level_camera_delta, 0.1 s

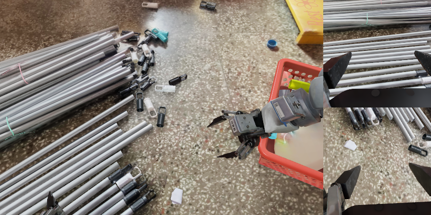R 141 541 226, -62 79 1, -24 -20 95, 85. L -282 475 56, -43 57 70, 85 0 52, 101. Camera 707, 0 85 53, 100 0 0

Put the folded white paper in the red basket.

R478519480505472488491
